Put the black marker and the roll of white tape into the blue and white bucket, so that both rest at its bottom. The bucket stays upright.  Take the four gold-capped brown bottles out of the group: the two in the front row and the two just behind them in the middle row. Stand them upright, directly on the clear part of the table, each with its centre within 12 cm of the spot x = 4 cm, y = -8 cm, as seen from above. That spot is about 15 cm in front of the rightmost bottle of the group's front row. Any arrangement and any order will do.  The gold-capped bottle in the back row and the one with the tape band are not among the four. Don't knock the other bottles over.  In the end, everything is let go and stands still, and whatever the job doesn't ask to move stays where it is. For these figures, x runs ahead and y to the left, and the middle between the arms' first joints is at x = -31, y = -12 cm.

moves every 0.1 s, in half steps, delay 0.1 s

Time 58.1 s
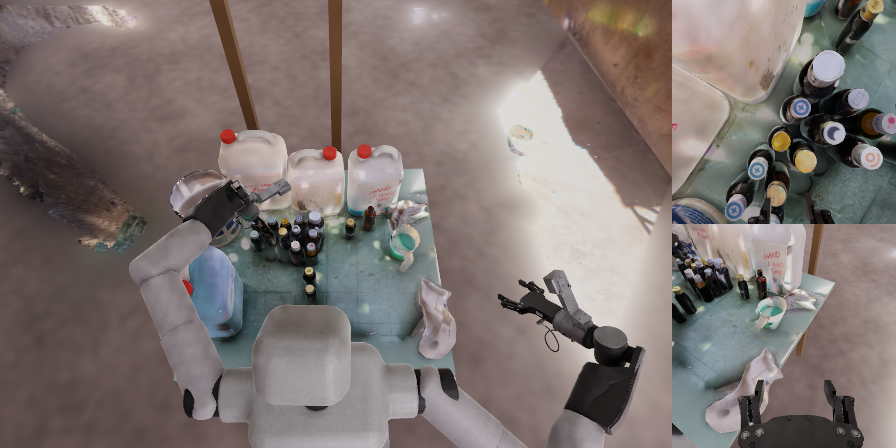C561 R616752339456558569585501553070e601722228 L435794409518598514559501419040e398697330

L492502509
L495502509
L492504509
L492504509497498500500
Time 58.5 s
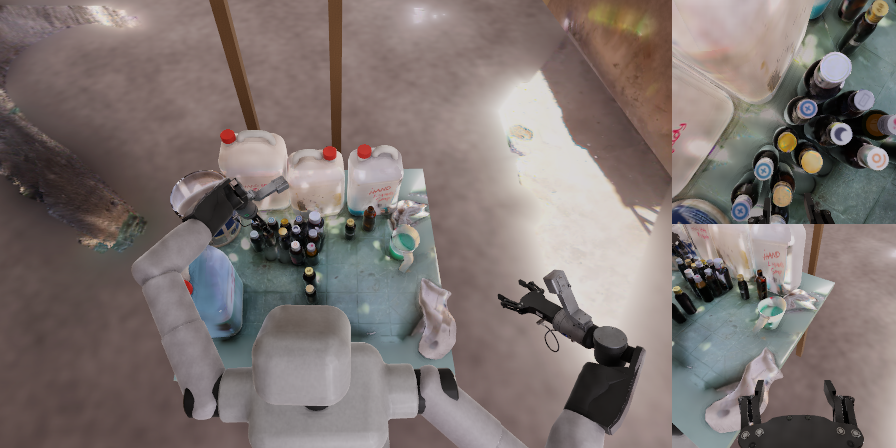C561 R616752339456558569585501553070e601722228 L434794411518597514559500419040e399699330

L496504505
hold
L500504497
hold
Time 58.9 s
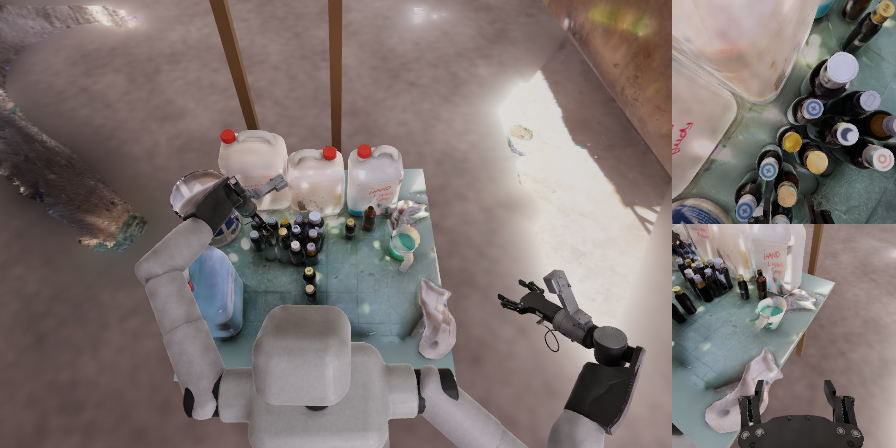C561 R616752339456558569585501553070e601722228 L433795412518597513560499420040e400699331

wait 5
L500514500
L500526500
L500528500
L500522500
L502518501
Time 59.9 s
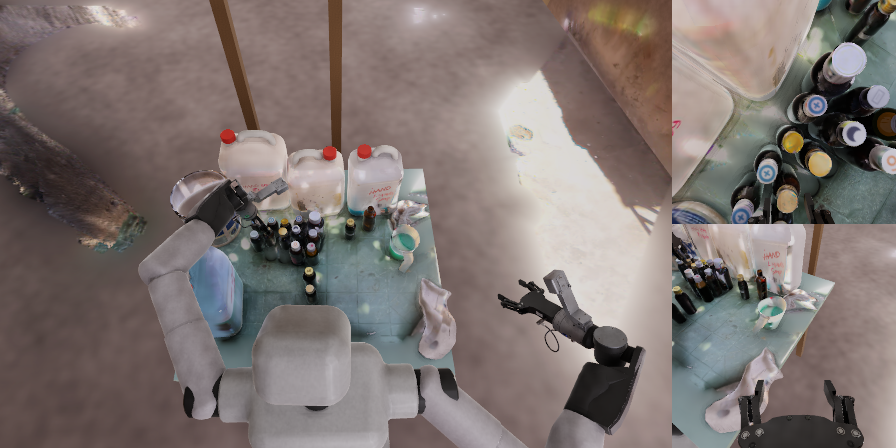C561 R616752339456558569585501553070e601722228 L433799412518598512560499420040e401702332

L502514501
L502512501
L502510501
L502512501
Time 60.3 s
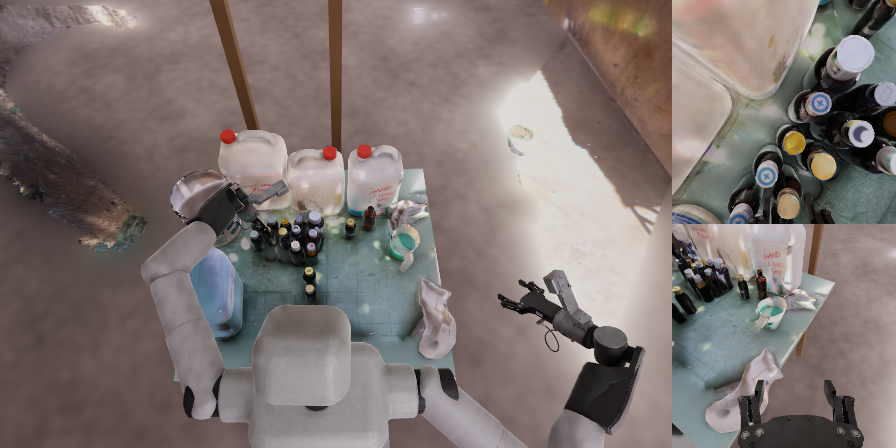C561 R616752339456558569585501553070e601722228 L433802412518598512560499420040e401703332

L503512503
L503506503
Le493508496
Le493506496
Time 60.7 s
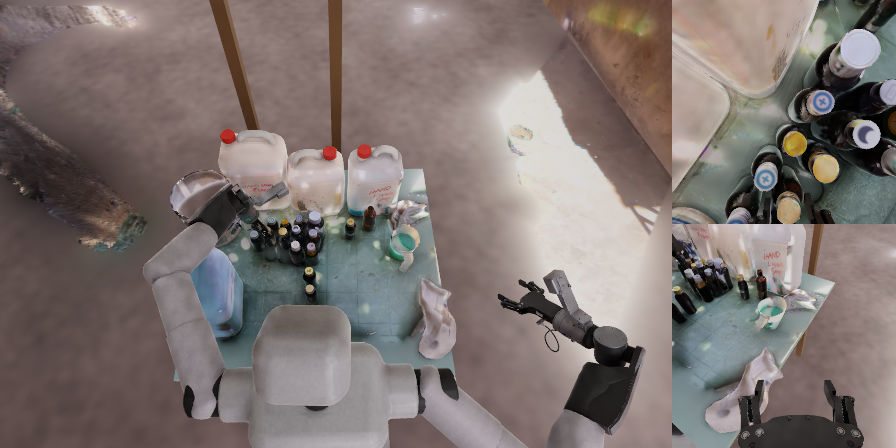C561 R616752339456558569585501553070e601722228 L433804412517598512559499420040e402705332

hold
hold
hold
hold
